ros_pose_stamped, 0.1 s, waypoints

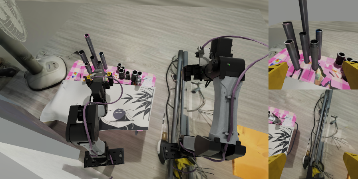R 277 -264 321, 50 -3 -87, -4 -100 1, 94. L 434 213 152, 99 7 -15, 7 -100 0, 93. Camera -92 39 904, 48 -2 -88, -9 -100 -2
right_pose: {position: {x: 0.2772, y: -0.2636, z: 0.3207}, orientation: {x: 0.966, y: -0.021, z: 0.257, w: 0.009}}
right_gripper: {position: 0.0943}
left_pose: {position: {x: 0.4343, y: 0.2125, z: 0.1519}, orientation: {x: -0.756, y: -0.028, z: -0.653, w: 0.024}}
left_gripper: {position: 0.0934}

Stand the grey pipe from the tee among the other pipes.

finished: true
